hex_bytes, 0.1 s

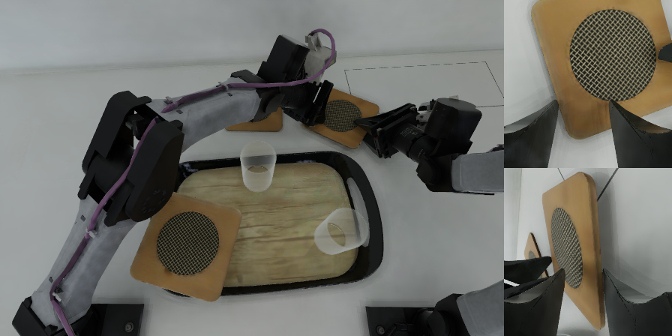R 262 548 346, -25 53 81, 44 81 -40, 38. L 150 549 388, 73 59 34, 60 -31 -74, 51. Camera 576, -1 92 40, 100 1 0

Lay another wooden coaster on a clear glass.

7FB7F080B8657C68428F380080E8047F77FB7FE698
